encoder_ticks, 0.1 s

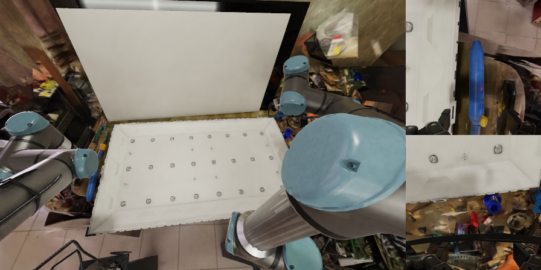R joints 63 -83 109 -127 -120 -290, 481 -558 202, -9 -52 -85, 99 -17 0, 88. L joints 85 -92 131 -128 -90 -6, 398 401 77, -1 0 -100, -2 100 0, 77. Camera 69 2 751, 55 -14 -82, -15 -99 7
2759,1105,3291,604,678,-1256,88,3012,996,3536,593,1024,1975,77

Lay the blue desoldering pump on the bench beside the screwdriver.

2759,1105,3291,604,678,-1256,88,3012,993,3535,592,1023,1975,88
